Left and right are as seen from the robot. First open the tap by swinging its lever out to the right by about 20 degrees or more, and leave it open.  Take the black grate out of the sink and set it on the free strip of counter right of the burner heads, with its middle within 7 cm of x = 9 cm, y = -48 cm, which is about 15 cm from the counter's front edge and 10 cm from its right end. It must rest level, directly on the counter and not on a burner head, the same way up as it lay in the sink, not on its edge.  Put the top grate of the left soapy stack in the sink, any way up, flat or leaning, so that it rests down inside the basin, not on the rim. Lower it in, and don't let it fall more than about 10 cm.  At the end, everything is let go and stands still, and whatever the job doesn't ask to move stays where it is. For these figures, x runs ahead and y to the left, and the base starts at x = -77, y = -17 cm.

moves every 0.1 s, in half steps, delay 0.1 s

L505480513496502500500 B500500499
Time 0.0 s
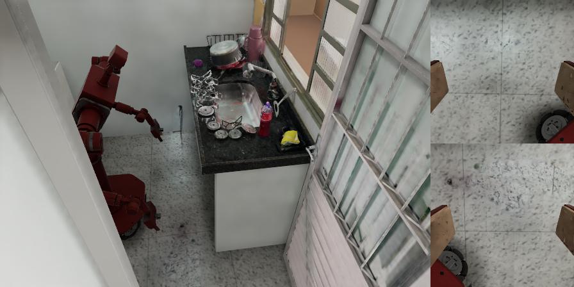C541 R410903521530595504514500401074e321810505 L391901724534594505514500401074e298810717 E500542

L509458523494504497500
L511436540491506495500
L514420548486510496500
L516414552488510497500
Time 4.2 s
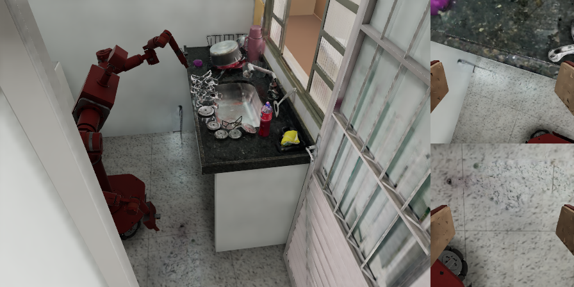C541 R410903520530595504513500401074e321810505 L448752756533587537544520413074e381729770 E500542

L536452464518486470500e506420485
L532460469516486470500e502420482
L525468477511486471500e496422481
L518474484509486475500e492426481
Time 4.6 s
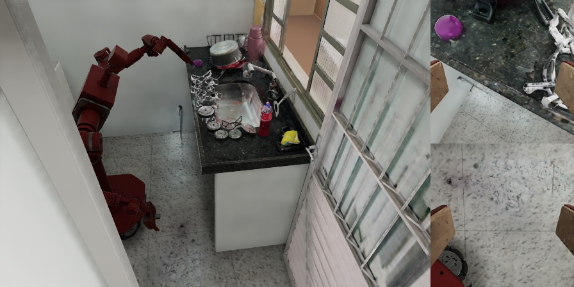C541 R410903520530595504513500401074e321810505 L455743749546573551559518421074e382712766 E500542

L511480493507484477500e490430481
L506488503505484478500e488434483
L501492508504486482500e484440484
L496494514502486484500e484448484
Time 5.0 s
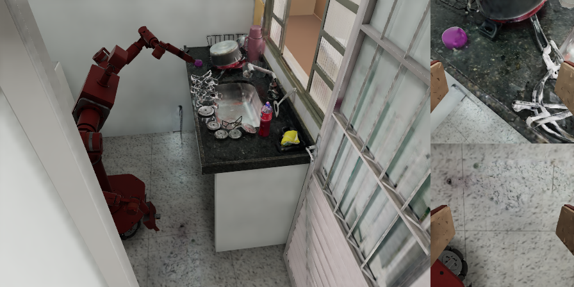C541 R410903520530595504513500401074e321810505 L457740748551562560571509430074e379697762 E500542

L494498517502486486500e483456488
L492500517501488488500e485462488
L492500515499492490500e487470492
L495498511499494494500e489480495
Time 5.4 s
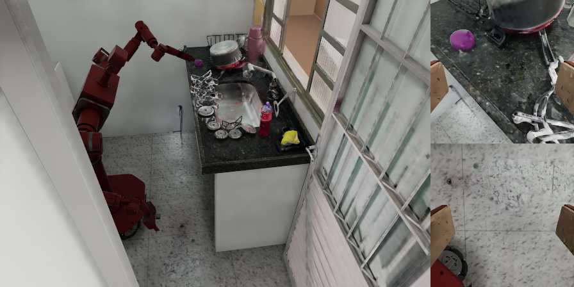C541 R410903520530595504513500401074e321810505 L456740751551556565578501438074e377688760 E500542

L497500508e496488496
Le498496498
hold
hold
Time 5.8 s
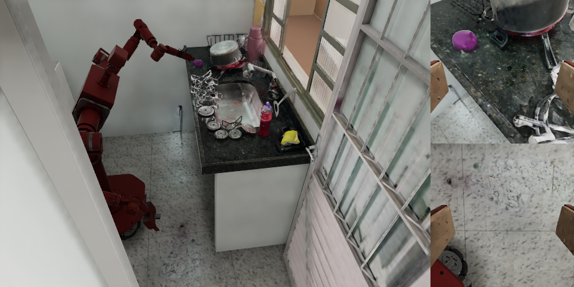C541 R410903520530595504513500401074e321810505 L455740753550556566580500439074e375685759 E500542

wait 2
B504497496
B508494492
B512491489
B514489488
B515488486
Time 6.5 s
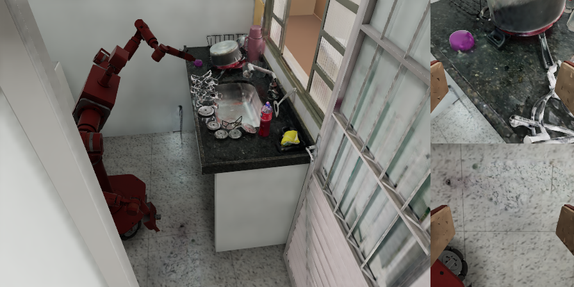C541 R411903519530595504513500401074e322810504 L458740751551556566579500439074e378685758 E500542

B515488486
B515488486
B515488486
B516487486
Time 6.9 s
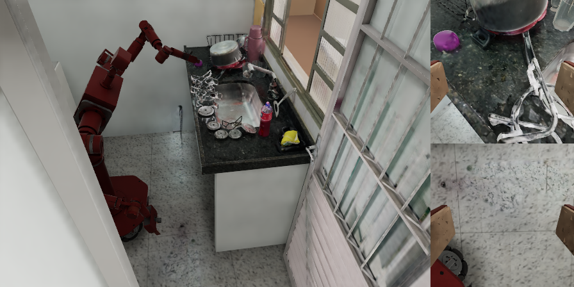C541 R412903513530595503510500400074e323810501 L466740743553556564577500437074e386685753 E500542

B516487486
B516487486
B515488486
B515488486
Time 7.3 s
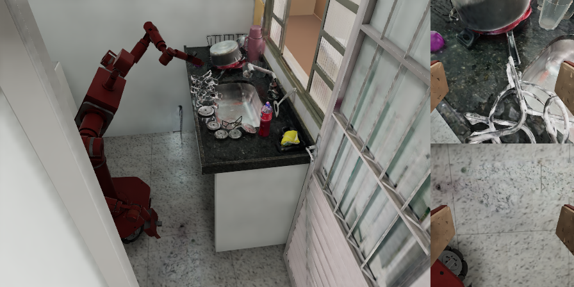C541 R414903507531595502507500400074e324810497 L474740736555556563576500435074e394685747 E500542

B515488486
B515488486
B516488486
B516488486
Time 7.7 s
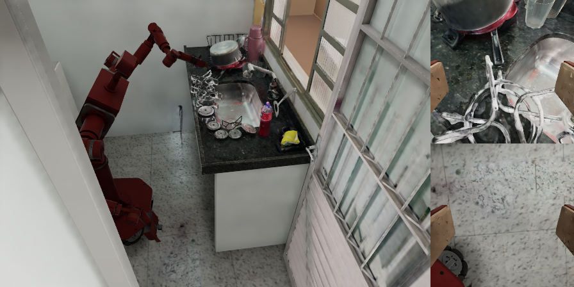C541 R415903501531595501504500400074e325810494 L481740728556556561574500432074e402685742 E500542

B516488486
B515488486
B515488486
B515488486
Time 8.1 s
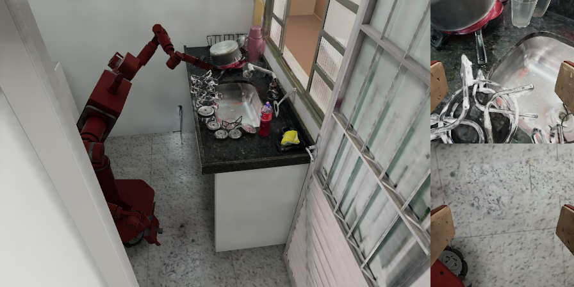C541 R416903495531595501501500400074e326810491 L489740720558556559572500430074e410685736 E500542

B515488486
B515488487
B515488486
B516488486
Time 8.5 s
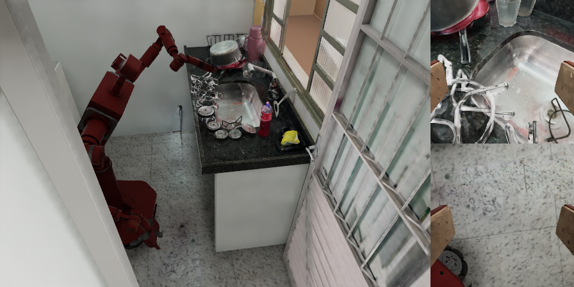C541 R417903489531595500499500400074e327810487 L496740712560556558570500428074e418685730 E500542

B516488486
B516488486
B516488486
B515488486
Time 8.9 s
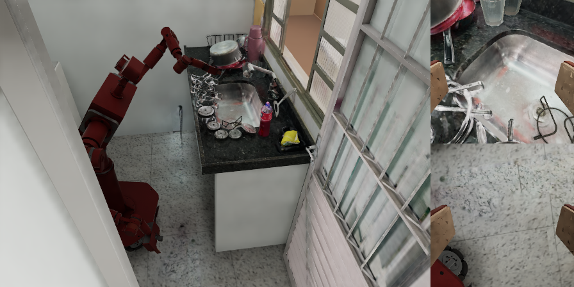C541 R418903483531595499496500400074e328810484 L503740704561556556568500427074e425685724 E500542

B515488486
B515488486
B515488486
B516488486
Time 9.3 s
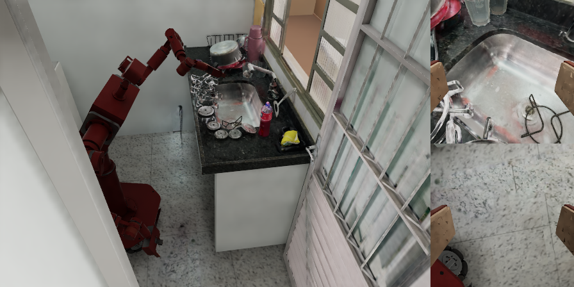C541 R418903477531595498493500400074e328810480 L510740695563556554566500425074e433685718 E500542

B516488486
B516488486
B516488486
B515488487
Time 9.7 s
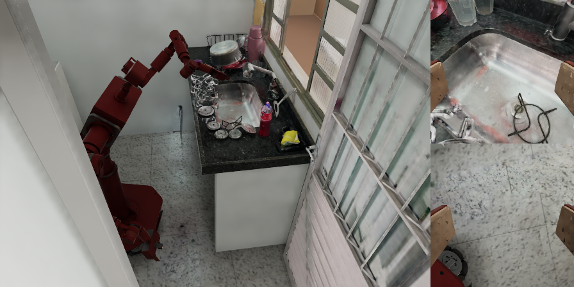C541 R419903471530595497490500400074e329810477 L516740687564556553564500423074e440685711 E500542

B515488487
B515488486
B515488486
B516488486
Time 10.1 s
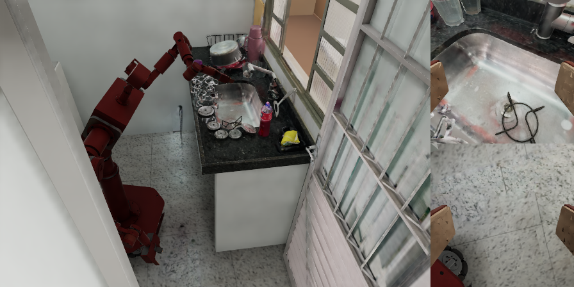C541 R419903465530595496488500401074e329810473 L522740678566556551561500421074e447685705 E500542

B516488486
B516488486
B516488486
B515488486
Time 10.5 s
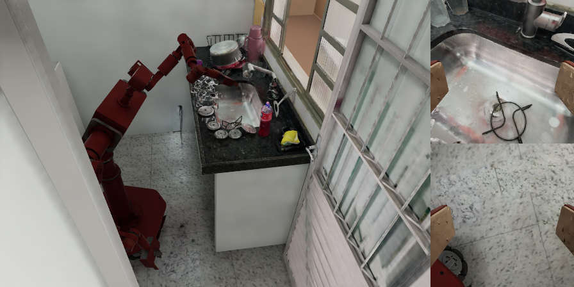C541 R419903459530595496485500401074e330810470 L529740669567556549559500419074e453685698 E500542

B515488486
B515488486
B516488486
B516488486
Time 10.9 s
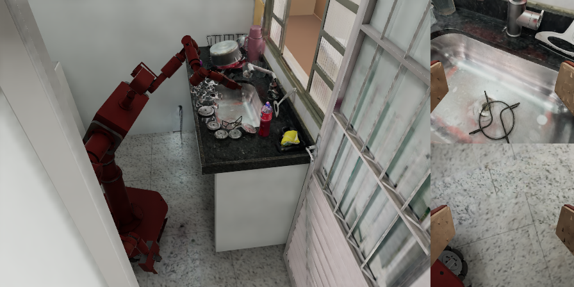C541 R419903453530595495482500402074e330810466 L534740660568556547557500418074e460685691 E500542

B516488486
B516488486
B515488486
B515488487
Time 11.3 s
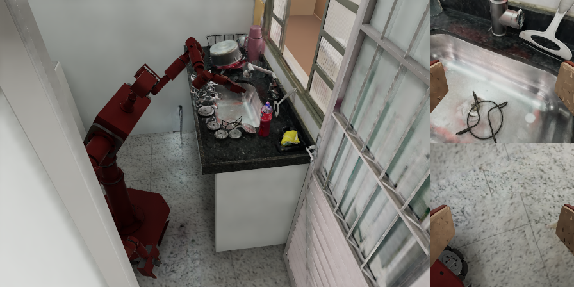C541 R419903447530595494479500402074e330810463 L540740650570556545555500416074e466685683 E500542

B515488487
B512492490
B508495494
B505498497
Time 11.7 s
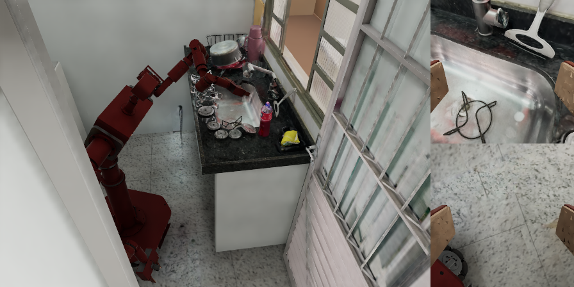C541 R418903441530595493477500403074e330810459 L544740642571556543553500415074e472685677 E500542

hold
hold
hold
E725518
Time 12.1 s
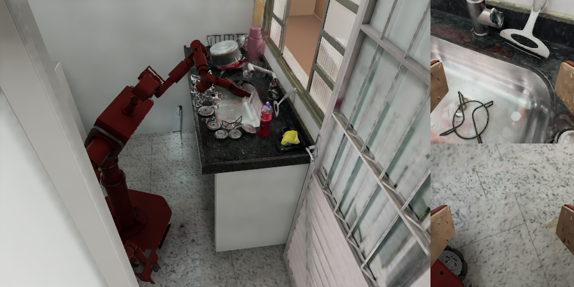C541 R418903440530595493476500403074e330810459 L546740640571556543552500414074e473685675 E505543

E725518
E678507
E608501
E537500
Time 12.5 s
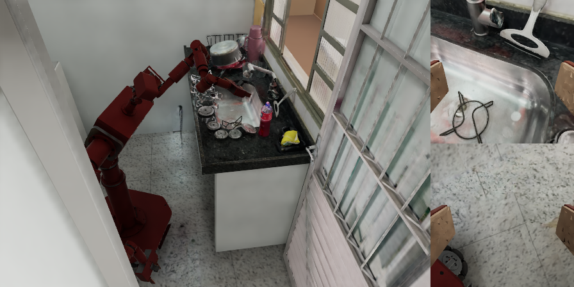C541 R418903440530595493476500403074e330810459 L546740640571556543552500414074e473685675 E539546

E505500
hold
hold
L520508514502500496479
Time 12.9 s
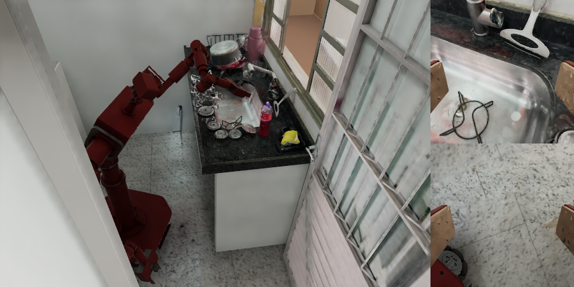C541 R418903440530595493476500403074e330810459 L546740640571556543552500414074e474686676 E545546

L540516529502500495479
L558526546506500492495
L571532557507500490500
L576536561507500490500
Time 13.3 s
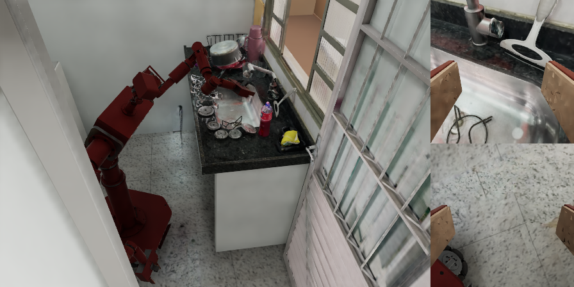C541 R418903440530595493476500403074e330810459 L555743647574550544551499414054e475691679 E545546

L577536562507500490500e514556528
L577536562507500490500e513556526
L577538562507500490500
L564532551506502492500
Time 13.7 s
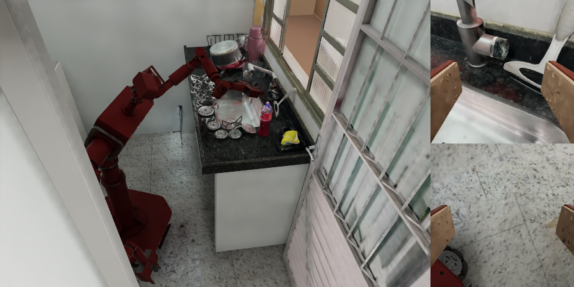C541 R418903440530595493476500403074e330810459 L573750660578542546551499414054e478701684 E545546

L552528541504502495500
L546524534502500496500
L544522529
L543522517
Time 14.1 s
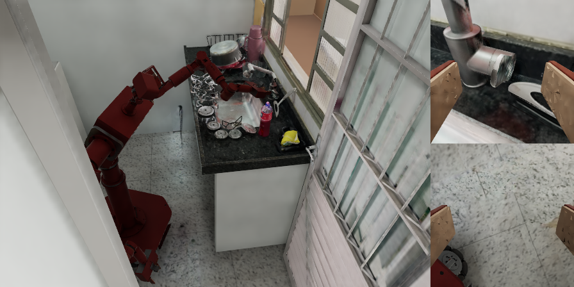C541 R418903440530595493476500403074e330810459 L584756669580538547551499414054e479707685 E545546

L538520509
L526516487
L516512470
L513508466
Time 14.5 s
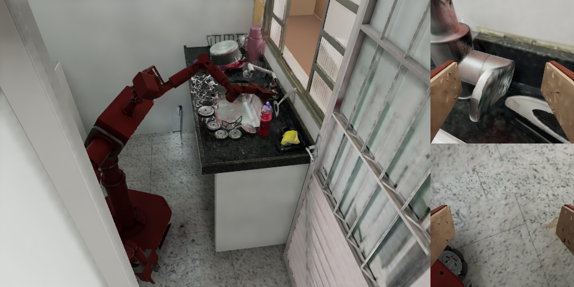C541 R418903441530595493476500403074e330810459 L591759670580537547551499414054e482709680 E545546

L512508468
L510508474
L507506479
L507506481
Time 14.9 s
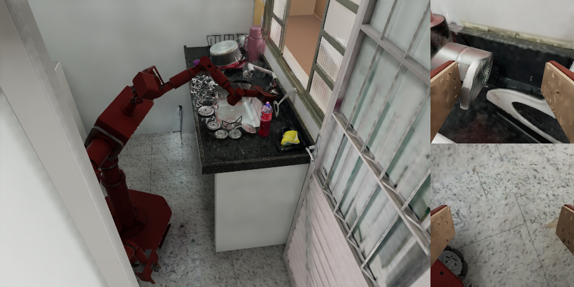C541 R418903441530595493476500403074e330810459 L593761664580537547551500414054e484710674 E545546

L508506482
L505504489
L500502496
hold
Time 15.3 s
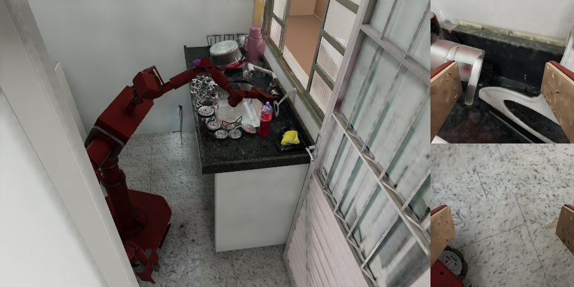C541 R419903441530595493477500403074e330810459 L594761662580537548552499414054e485710672 E545546

hold
L501500498
L502502496
L503502495
L503502495
L502502496
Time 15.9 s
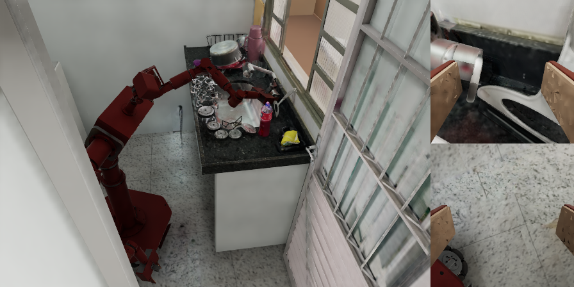C541 R419903441530595493477500403074e330810459 L595762661580537548552500414054e485711671 E545546

L502502496
L502502496
L503500495
L503502495
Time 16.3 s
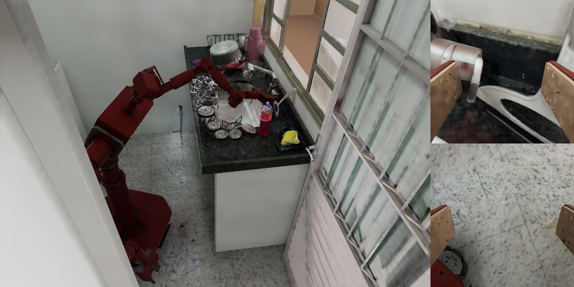C541 R419903441530595493477500403074e331810459 L595762661579537548552500415054e486711670 E545546

L500500500
L500500500
hold
hold
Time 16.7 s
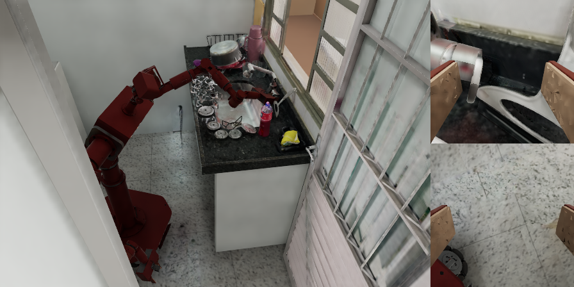C541 R419903441530595493477500403074e331810459 L595762662579537548552500415054e485710671 E545546

L477490487
L454480476
L433490478495502506519
L418504486487504514519
L429528505482506520500
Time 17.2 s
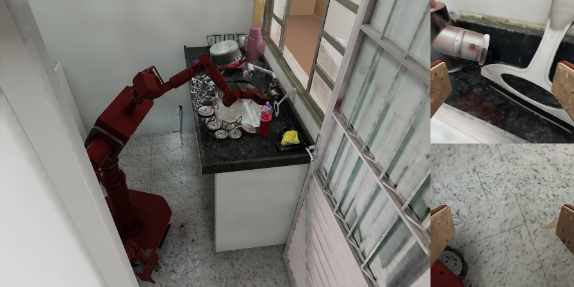C541 R418903441530595493476500403074e330810459 L584761656579542545550499413071e483707675 E545546

L447548520478508523500
L452556524478506525500
L453558527477506527500
L453558527478506525500
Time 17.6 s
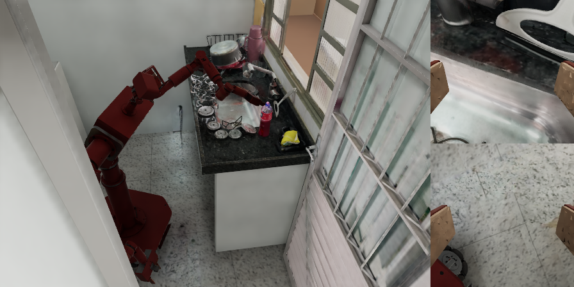C541 R418903440530595493476500403074e330810459 L572771659572562532546493411073e477708689 E545546

L452558529478506525500
L452560524477504527500
L451560521477500527500
L450562517479498528500
